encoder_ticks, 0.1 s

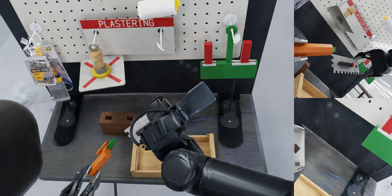R joints -36 -43 75 -113 -107 -41 -60, 503 -140 224, 75 0 -66, -53 -59 -61, 60. L joints 6 29 -47 -78 -32 -23 47, 360 71 138, 89 -41 21, -19 -73 -66, 24. Camera 9 -202 883, 63 14 -76, 8 -99 -12
1635,1563,2899,759,832,1584,1362,60,2117,2380,1510,1166,1686,1785,2585,24

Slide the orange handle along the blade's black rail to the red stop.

1623,1553,2927,741,903,1603,1401,47,2117,2380,1510,1166,1686,1785,2585,11
